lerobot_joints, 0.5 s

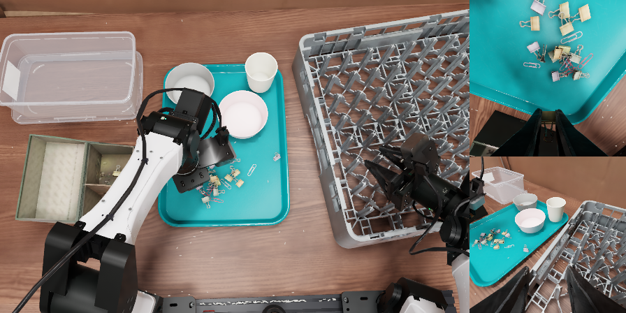R joints -21 53 30 -22 -55 -37, 272 -206 204, 69 60 -40, 65 -76 -2, 39. L joints -20 96 67 -59 -1 48, 283 156 104, 2 0 -100, -92 -40 -2, 16. Camera 61 61 906, 30 0 -95, -3 -100 -1
{"right_j1.pos": -21.2, "right_j2.pos": 53.3, "right_j3.pos": 30.1, "right_j4.pos": -21.5, "right_j5.pos": -54.8, "right_j6.pos": -36.8, "right_grip.pos": 42, "left_j1.pos": -19.7, "left_j2.pos": 96.1, "left_j3.pos": 66.8, "left_j4.pos": -59.4, "left_j5.pos": -1.1, "left_j6.pos": 47.6, "left_grip.pos": 17}

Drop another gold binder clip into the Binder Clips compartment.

{"right_j1.pos": -21.2, "right_j2.pos": 53.3, "right_j3.pos": 30.1, "right_j4.pos": -21.5, "right_j5.pos": -54.8, "right_j6.pos": -36.8, "right_grip.pos": 43, "left_j1.pos": -4.9, "left_j2.pos": 94.9, "left_j3.pos": 68.2, "left_j4.pos": -63.5, "left_j5.pos": -0.5, "left_j6.pos": 39.6, "left_grip.pos": 12}
